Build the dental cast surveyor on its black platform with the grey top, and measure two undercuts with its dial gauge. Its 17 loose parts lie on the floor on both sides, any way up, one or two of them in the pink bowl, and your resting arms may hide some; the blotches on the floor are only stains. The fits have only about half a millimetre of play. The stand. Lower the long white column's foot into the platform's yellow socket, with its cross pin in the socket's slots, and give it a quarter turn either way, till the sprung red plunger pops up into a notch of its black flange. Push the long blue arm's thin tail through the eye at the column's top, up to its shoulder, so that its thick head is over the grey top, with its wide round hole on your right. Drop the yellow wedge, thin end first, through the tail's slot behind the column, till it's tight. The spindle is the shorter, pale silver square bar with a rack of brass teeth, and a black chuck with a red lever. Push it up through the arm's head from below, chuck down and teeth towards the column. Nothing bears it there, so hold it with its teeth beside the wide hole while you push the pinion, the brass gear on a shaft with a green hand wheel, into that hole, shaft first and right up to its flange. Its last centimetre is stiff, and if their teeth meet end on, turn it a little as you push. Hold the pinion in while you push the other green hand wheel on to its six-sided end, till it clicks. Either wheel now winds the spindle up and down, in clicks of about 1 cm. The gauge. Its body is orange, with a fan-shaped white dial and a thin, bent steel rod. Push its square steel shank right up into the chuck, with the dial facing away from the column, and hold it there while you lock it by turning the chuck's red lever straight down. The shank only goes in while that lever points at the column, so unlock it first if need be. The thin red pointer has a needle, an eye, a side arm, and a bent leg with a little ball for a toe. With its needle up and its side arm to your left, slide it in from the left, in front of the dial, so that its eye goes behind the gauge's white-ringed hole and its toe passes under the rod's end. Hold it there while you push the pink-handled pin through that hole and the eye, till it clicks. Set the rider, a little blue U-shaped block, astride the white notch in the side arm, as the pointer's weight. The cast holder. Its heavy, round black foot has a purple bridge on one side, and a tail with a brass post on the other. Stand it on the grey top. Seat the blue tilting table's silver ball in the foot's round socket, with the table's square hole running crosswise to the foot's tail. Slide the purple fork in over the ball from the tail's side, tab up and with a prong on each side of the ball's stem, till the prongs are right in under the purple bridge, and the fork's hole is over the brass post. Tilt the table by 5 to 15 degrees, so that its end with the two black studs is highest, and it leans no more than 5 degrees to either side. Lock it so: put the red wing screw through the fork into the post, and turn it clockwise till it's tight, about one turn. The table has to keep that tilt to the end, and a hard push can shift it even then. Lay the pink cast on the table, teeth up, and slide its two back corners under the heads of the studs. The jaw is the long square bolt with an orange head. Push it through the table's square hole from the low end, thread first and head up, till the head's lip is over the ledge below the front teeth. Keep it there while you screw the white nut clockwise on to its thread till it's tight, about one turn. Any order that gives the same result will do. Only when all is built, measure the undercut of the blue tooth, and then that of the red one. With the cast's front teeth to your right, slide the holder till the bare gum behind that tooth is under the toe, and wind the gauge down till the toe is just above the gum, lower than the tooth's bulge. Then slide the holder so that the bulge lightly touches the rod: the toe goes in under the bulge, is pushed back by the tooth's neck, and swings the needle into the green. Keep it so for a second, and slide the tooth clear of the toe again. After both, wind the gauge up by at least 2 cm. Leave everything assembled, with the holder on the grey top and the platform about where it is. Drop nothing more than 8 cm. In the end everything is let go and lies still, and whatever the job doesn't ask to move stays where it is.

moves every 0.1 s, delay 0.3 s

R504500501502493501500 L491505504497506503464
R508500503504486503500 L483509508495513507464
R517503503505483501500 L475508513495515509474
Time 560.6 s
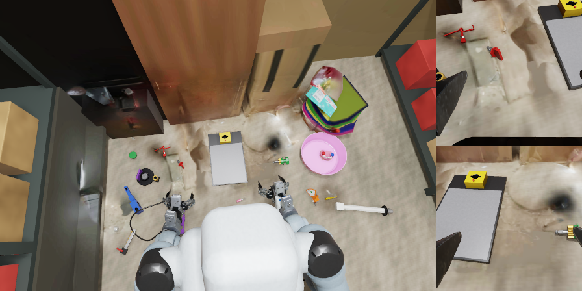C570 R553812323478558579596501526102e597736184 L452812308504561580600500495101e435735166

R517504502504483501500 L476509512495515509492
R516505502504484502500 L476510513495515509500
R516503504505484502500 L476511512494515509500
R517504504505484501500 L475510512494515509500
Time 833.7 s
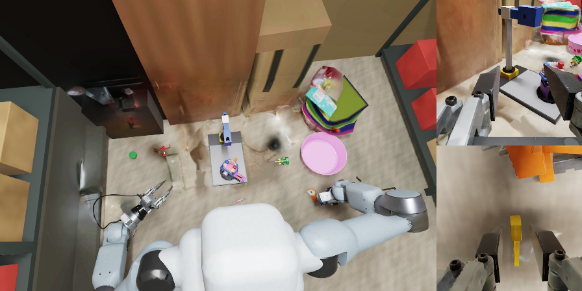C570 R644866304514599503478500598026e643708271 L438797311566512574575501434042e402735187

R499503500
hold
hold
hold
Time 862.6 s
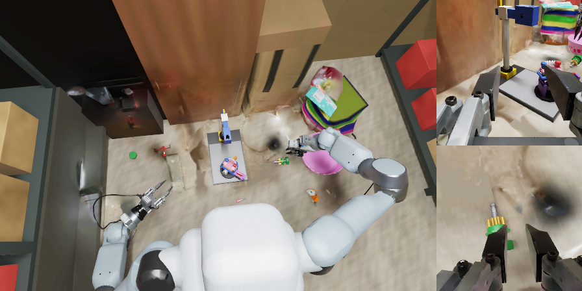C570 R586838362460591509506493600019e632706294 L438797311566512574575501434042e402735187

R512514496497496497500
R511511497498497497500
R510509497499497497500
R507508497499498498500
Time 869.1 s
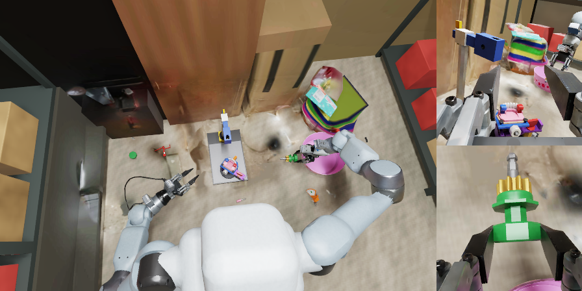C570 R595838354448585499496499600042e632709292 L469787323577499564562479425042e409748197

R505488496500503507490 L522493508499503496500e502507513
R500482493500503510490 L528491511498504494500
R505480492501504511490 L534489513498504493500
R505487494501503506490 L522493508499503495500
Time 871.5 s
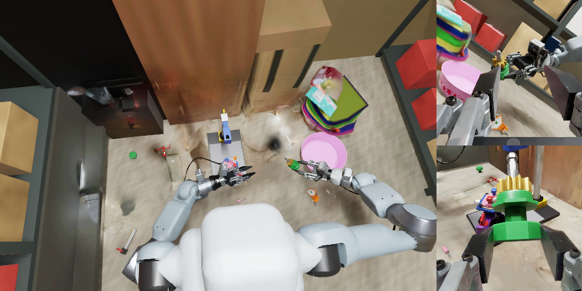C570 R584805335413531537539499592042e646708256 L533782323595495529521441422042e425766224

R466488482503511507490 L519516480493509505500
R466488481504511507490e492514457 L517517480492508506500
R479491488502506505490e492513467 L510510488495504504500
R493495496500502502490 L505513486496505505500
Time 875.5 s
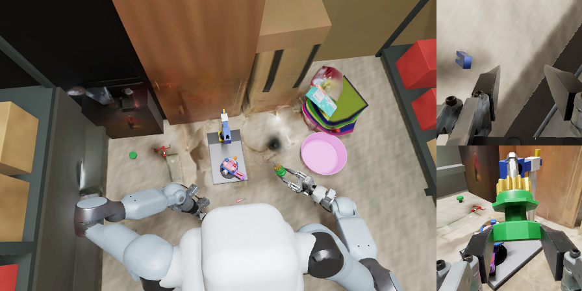C570 R566799326420518557558499581042e624735209 L484842272547580463565440453042e386725267

L485499499500500504500
L489499499e500487512
L491499498499500502500e501486515
L491500499
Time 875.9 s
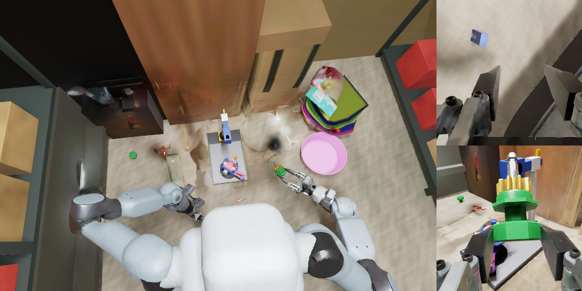C570 R566799326420518557558499581042e622737208 L477842271542582462569444454042e385720269

L492500500500501502500
Re494505497 L492500499e502489511
Re493506497 L492499500500500502500e503487515
L494499500
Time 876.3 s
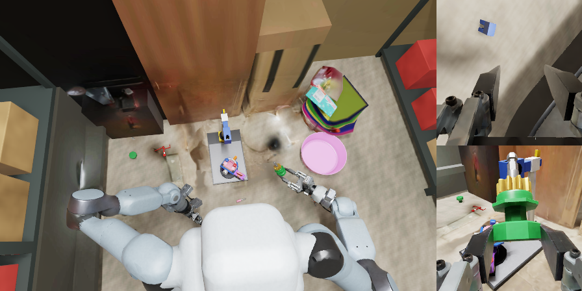C570 R566798326420518557558499581042e622737208 L473842270540583462570445455042e385715273

L498500501
Le502497505
Le502497505
hold
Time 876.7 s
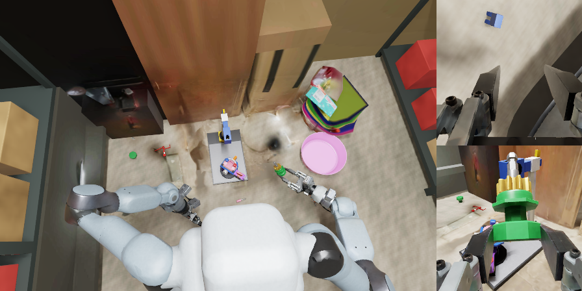C570 R566798326420518557558499581042e620738207 L471842270539584461571446455042e385712276

hold
hold
hold
hold
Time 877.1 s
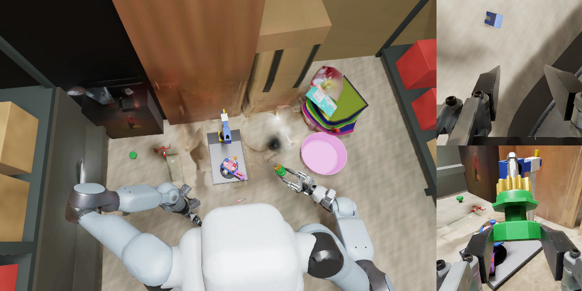C570 R566798326420518557558499581042e620738207 L471842270538584461571446455042e386711277

L497502498499500501500e501499501
L488507491498500503500e502498504
L475513483496500506500e503496508
L460519476495500510500e505493511
L445522473494500513500e507491514
L431521470494500515500e508489516
L417520472494500518500e509487517
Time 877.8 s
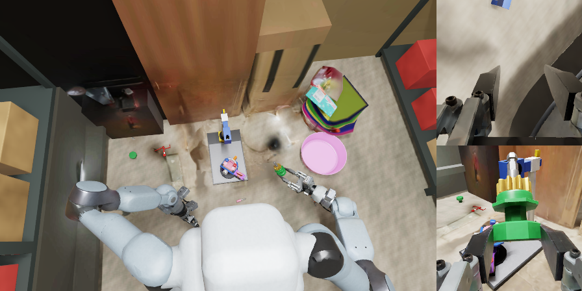C570 R566798326420518557558499581042e620738207 L465845266534584458574449457042e387710280

L406515475495500520500e509486518
L399508481496500521500e510485518
L396500486497500521500e510484517
L398494493499501520500e509484515
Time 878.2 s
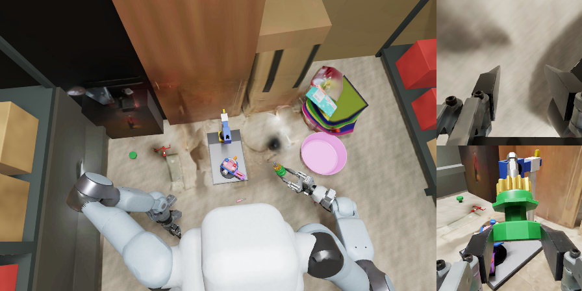C570 R566798326420518557558499581042e620738207 L438853254516586451584462462042e390706286

L405488498500502519500e508485513
L418485501500501516500e507487510
L438486502501501512500e506490508
L462490502501501507500e503494505
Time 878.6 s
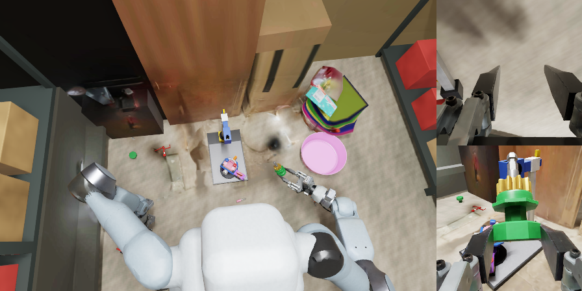C570 R566798326420518557558499581042e620738207 L399853249492585448592486463042e394700293

L485495501500501503500e501498502
L497499501
hold
hold
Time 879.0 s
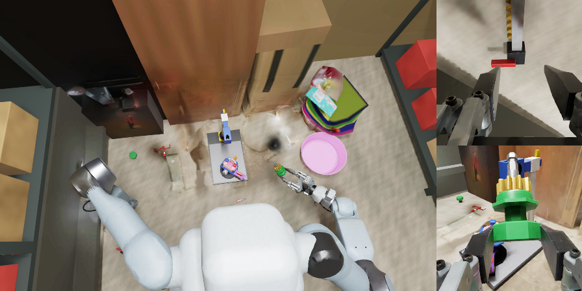C570 R566798326420518557558499581042e620738207 L378849249479583449592500462042e396697295

hold
L497511493
L495521486499499500500
L494523482
L494521485
L495520488
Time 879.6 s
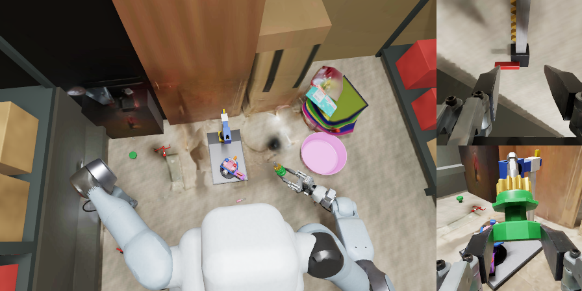C570 R566798326420518557558499581042e620738207 L377851248479583449592500462042e396699295

L496517489
L498512492
L498510493
L499509494
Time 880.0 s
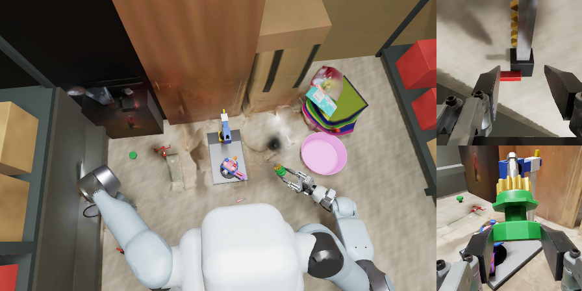C570 R566798326420518557558499581042e620738207 L374860243479583448593500462042e397708293

L499508494
L499507495
L499507496
L500505497
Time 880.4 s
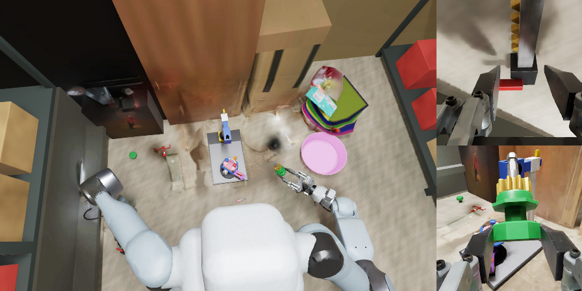C570 R566798326420518557558499581042e620738207 L373863240479583448593500462042e397712291

L500504497
L500504497
L500504497
L501503498
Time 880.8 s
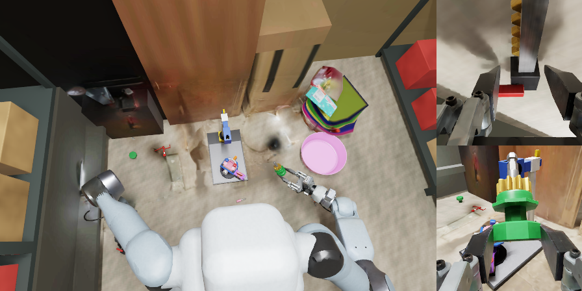C570 R566798326420518557558499581042e620738207 L373865239479583448593500462042e397715291

L501502498
hold
hold
hold
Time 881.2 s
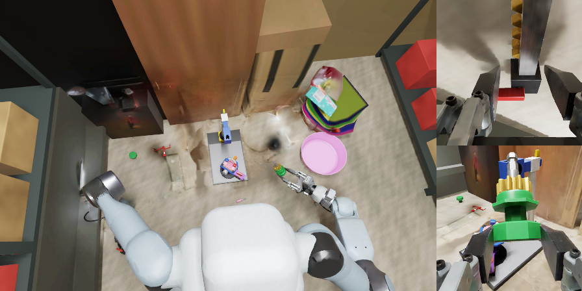C570 R566798326420518557558499581042e620738207 L372866239479583448593500462042e398716290

hold
L501500499500499500469
L500500500500499500469
L500500500500500500478
L499500500500500500486
L499500500500500500486
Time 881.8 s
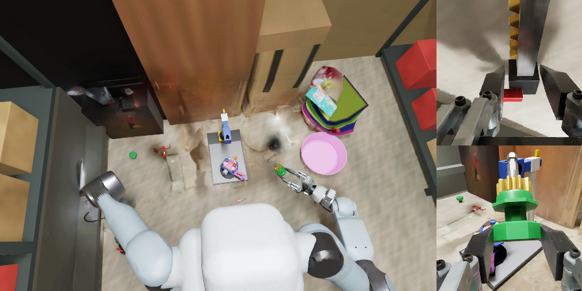C570 R566798326420518557558499581042e620738207 L373867238479583448593500463030e398716290

L499500500500500500486
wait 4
L499484500
L500469500
L509461509502502498490
L519460517504503495490
L526474524505503492490e485460494
